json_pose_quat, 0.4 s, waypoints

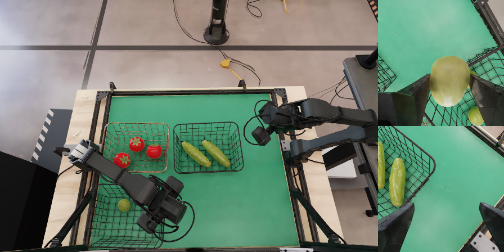R 69 -273 223, 35 30 -89, 66 -75 1, 79. L -217 99 170, -6 -14 -99, -82 57 -3, 45. Camera -309 12 1033, 43 0 -90, -2 -100 -1
{"right": {"position": [0.069, -0.273, 0.223], "rotation": [0.079, -0.908, -0.347, -0.223], "gripper": 0.079}, "left": {"position": [-0.217, 0.099, 0.170], "rotation": [0.058, 0.459, -0.885, 0.046], "gripper": 0.045}}

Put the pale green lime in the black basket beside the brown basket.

{"right": {"gripper": 0.080}, "left": {"position": [-0.242, 0.227, 0.114], "rotation": [0.059, 0.350, -0.934, 0.050], "gripper": 0.023}}
